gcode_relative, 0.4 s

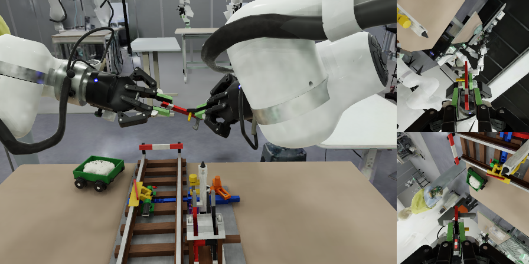R 470 -36 330, 65 61 -45, -67 19 -71, 5. L 483 42 339, -3 -97 -26, 67 -21 71, 20. Camera -108 -34 557, 90 1 -43, 1 -100 -1

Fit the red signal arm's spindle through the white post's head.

T1 G91 G1 X0.0 Y0.0 Z0.0 A0.0 B0.0 C0.0 S0.0
T2 G91 G1 X0.3 Y-6.8 Z-2.2 A0.0 B0.0 C0.0 S20.9
